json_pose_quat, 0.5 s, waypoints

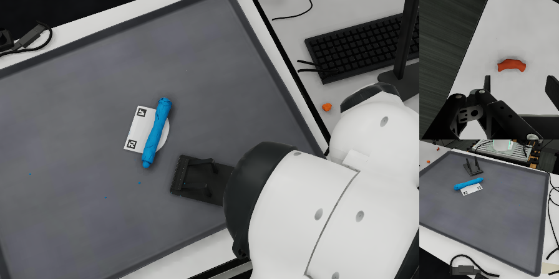R 263 -482 48, 7 -15 -99, 91 41 0, 68. Camera 153 27 1006, 31 -12 -94, -37 -93 0
{"arm": {"position": [0.263, -0.482, 0.048], "rotation": [0.070, 0.542, 0.836, -0.045], "gripper": 0.068}}

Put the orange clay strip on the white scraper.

{"arm": {"position": [0.265, -0.488, -0.003], "rotation": [0.073, 0.537, 0.839, -0.045]}}
